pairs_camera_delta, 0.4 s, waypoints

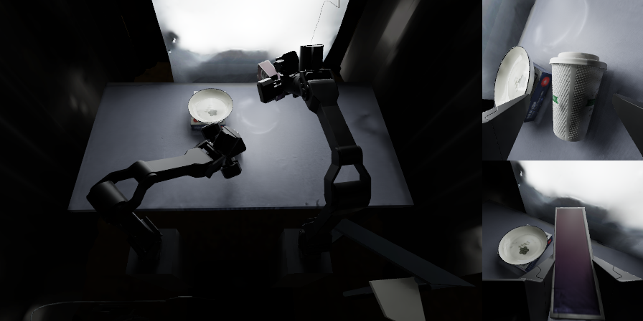R 106 -253 854, -42 -36 83, 87 -42 25, 27. L -53 -53 954, 15 -31 94, 42 88 23, 86. Camera 906, 2 -49 -87

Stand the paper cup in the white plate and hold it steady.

R: position x=+0 y=+0 z=+0 grip=-7 | L: position x=+0 y=-3 z=+17 rotation rx=-4.2 ry=-2.0 rz=+0.9
